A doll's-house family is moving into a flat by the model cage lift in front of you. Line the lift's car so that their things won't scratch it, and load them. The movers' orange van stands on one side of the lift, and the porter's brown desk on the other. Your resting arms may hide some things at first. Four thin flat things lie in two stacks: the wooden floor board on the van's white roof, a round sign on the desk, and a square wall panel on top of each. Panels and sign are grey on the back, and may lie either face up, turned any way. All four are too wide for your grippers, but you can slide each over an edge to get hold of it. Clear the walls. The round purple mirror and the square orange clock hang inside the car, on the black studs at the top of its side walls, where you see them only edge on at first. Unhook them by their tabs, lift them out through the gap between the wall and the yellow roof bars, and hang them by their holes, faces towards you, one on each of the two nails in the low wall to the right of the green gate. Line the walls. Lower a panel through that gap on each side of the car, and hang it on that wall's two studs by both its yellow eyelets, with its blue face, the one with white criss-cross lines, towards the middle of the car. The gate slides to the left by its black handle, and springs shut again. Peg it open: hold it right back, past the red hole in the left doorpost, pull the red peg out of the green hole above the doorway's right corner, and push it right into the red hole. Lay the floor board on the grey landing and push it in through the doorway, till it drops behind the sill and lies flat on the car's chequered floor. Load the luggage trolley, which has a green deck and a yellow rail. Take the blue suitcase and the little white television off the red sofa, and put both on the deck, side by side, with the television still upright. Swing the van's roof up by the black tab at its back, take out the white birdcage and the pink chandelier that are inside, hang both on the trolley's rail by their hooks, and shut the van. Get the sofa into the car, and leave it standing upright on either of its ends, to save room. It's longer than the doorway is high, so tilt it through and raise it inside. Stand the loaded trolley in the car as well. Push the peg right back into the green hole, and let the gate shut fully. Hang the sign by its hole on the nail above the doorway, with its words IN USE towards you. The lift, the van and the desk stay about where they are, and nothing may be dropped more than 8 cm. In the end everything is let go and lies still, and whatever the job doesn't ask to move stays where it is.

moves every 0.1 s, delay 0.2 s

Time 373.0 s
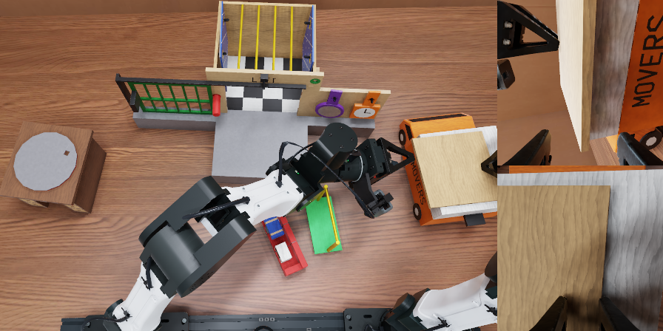C571 R612691317474594524596522518022 L572691318596525516475597497041

R487502499
R485502499
R485502499
R488502499
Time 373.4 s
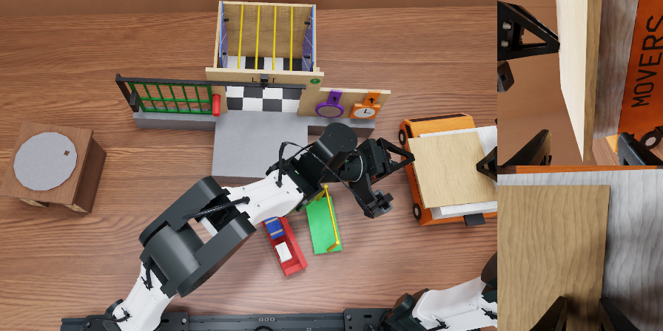C571 R610691317474594524596522518022 L572691318596525516475597496041

R491502499
R493501499
R494501499
R494502499
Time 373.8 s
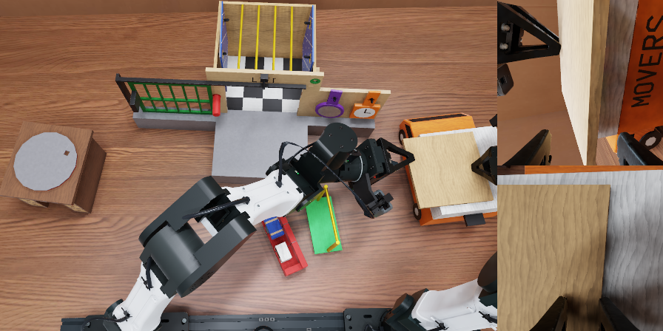C571 R607691316474594524596522518022 L572691318595525516475597496041

R494501499
R494502499
R494501499
R494501499
R500497500 L504501501
R505493501 L507503502
R508481502 L511504503500501499500
R512469505502499497500 L514504505
R516458503507497493500 L515501507
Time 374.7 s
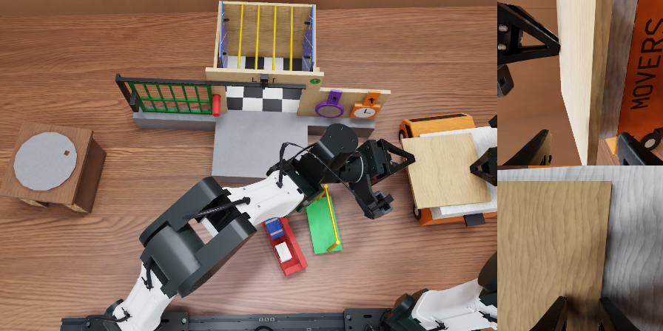C571 R606691315471594521595525517022 L572692317595526515475597496041

R519454498511497491500 L515496507
R517460495511497492500 L513495507
R517458490515495489500 L513496507500500498500
R516457487518494488500 L512498508
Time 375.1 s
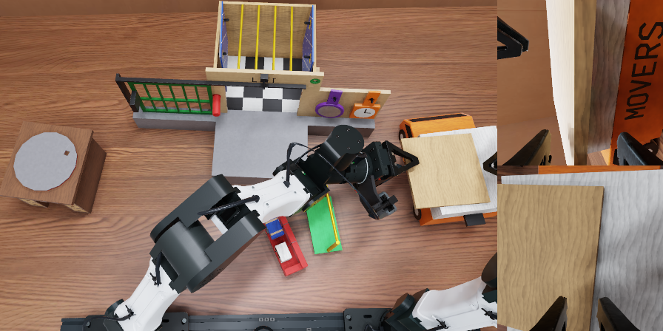C571 R609683314472594521595525518022 L575694318596526514474597496041

R514459485518493488500 L512497507
R508469491513494490500 L510497506
R506474493511493492500 L508495505
R505477493510494493500 L506494505
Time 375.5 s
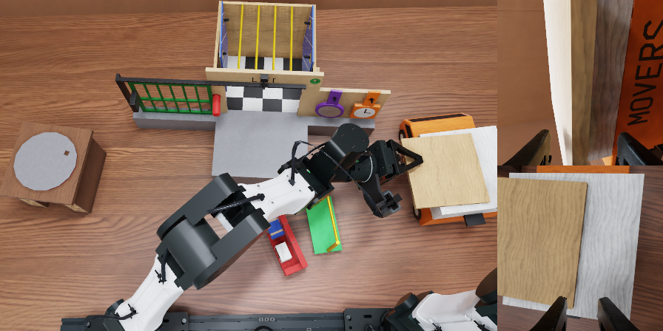C571 R614674309478592533596515522022 L578695318596526513474597496041

R507476492511495492500 L505494506
R506475494511496491500 L505494506
R504477495509496492500 L505494506
R503480496508496493500 L505494506
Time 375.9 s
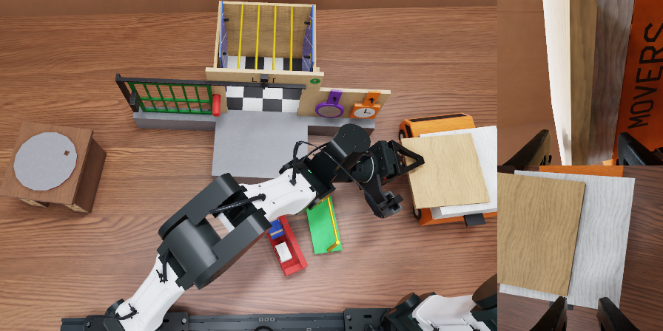C571 R616671306479590537596511526022 L578695318596526513474597496041

R503481496507497494500 L504496505
R503481496507497493500 L502499503
R503480496507497493500 L501500502
R503481498507498493500 L501500502
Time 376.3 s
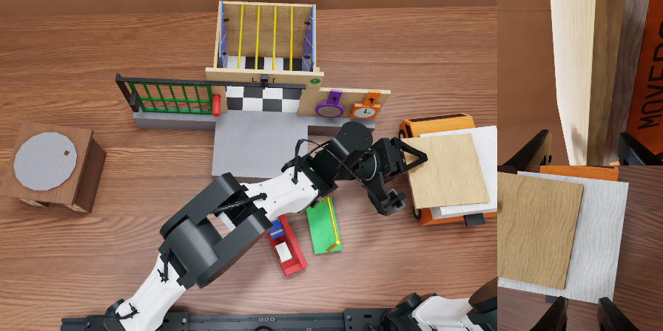C571 R617668304481589542596507528022 L579694319596525513476597496041

R502483499506498494500 L501500502
R501485500505498495500 L501500502
R501486500504499495500 L500499502
R501486501504499495500 L500499502
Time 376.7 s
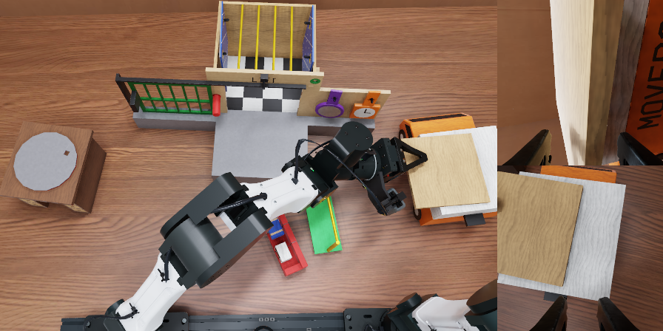C571 R617667303482588544595505530022 L579694319596525513476597496041

R501486501504499495500 L500499502
R501486500504499495500
R501486500504499495500 L500499502
R502486500504499495500
R502487500503499495500
R502487501503499495500
R502486501504500495500
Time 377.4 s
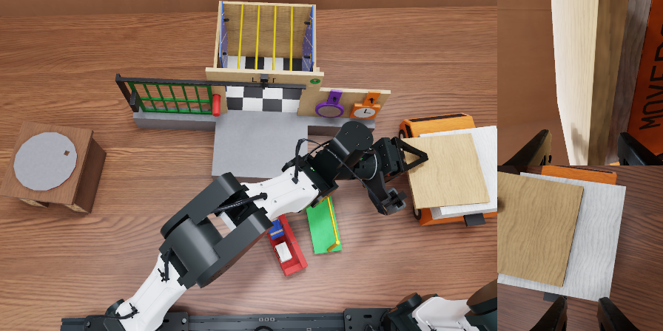C571 R617666303481588544595505530022 L579694319596525513476597496041

R502486501504500495500
R502487501503500495500
R501487500503500495500
R501487500503500495500
R501487500503500495500
R501487500503500495500
R501487500503499495500
R501488501503499496500
R502491501502500497500
R502493501502500497500
R502494501502500498500
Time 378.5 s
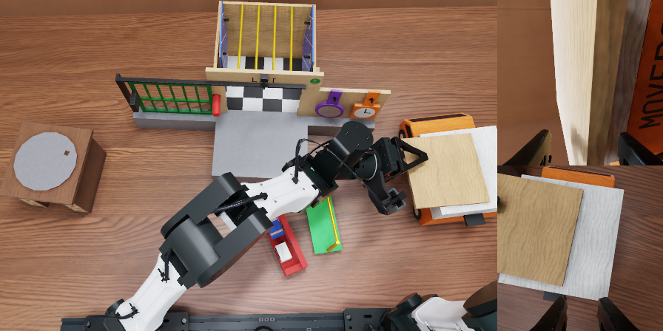C571 R617665303483587545595503530022 L579694319596525514476597496041

R502494501
R502494501
R502494501
R502494501
R502494501
R502494501
R502495501
R501496501
R500497500
R500498500
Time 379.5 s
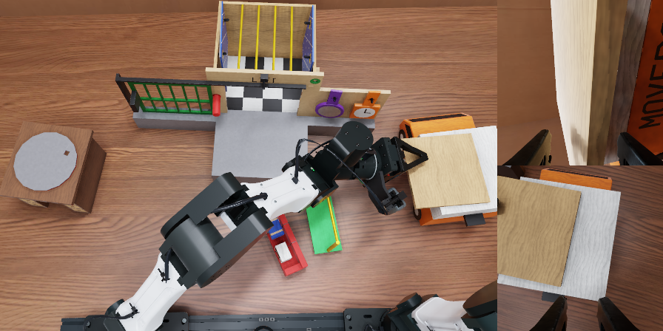C571 R617664303484587546595501530022 L579694319596525514476597496041

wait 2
L500495500500500500483
L501490500500500500483
L501485500500500500477
L501479500501500499484
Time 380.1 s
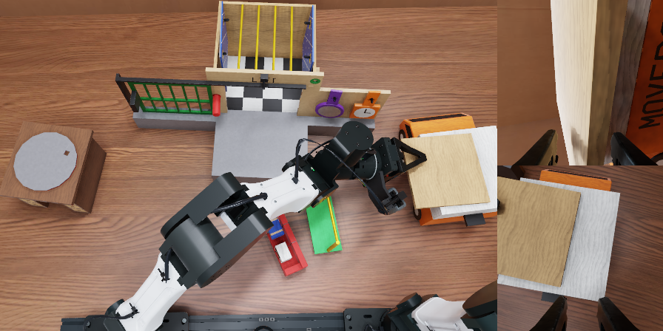C571 R617663303484587547595501530022 L580694319596525514475597496029

R485498500504495502538 L502475500501500498484
R470496500508491505538 L500478498500500500488
R465497500509490506517 L498485497499500501492
R459501501510489509500 L496485497499500502494
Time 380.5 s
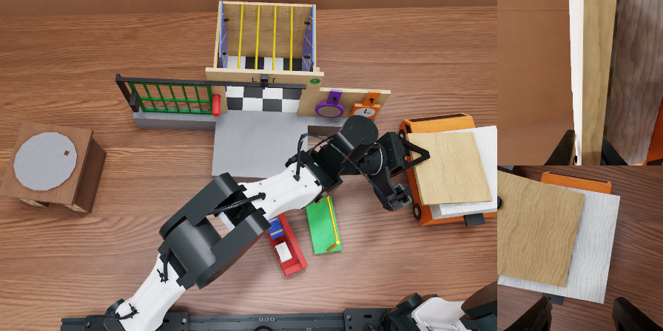C571 R616662303484586549595500532050 L581688320597522513478597498009

R456503502510487511500 L496474496499499501494
R459504503509488511500 L495470496500499500494
R457502504511487510500 L483470495500495499494
R453502503511486511500 L472469493501490498494
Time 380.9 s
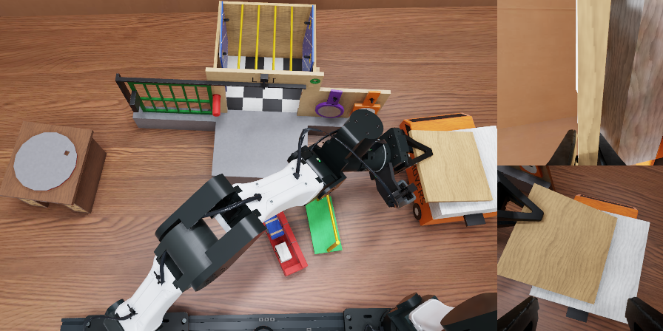C571 R606660302476580555592501539059 L581686320596525513475597496008

R457502503510488510500 L468469492501489497494
R459501503510488510500 L463473493501486496494
R458501502510488511500 L459478493501485496494
R457502502510488511500 L454483492500483496494
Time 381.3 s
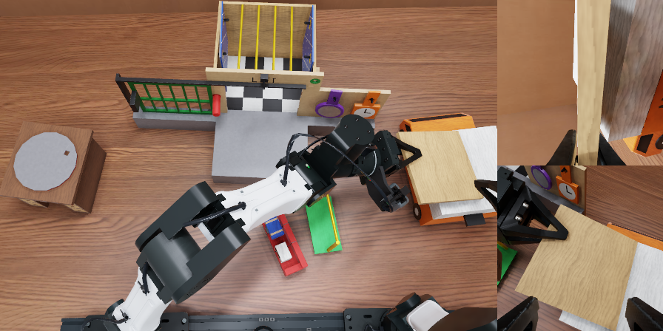C571 R593659302463571560586502551059 L575684319594528519473596492008

R456501502510488511500 L453484492500482496494
R456500501510488512500 L452484493500482496494
R458500501510488512500 L452485493501482496494
R459500502510488511500 L452485493501482496494
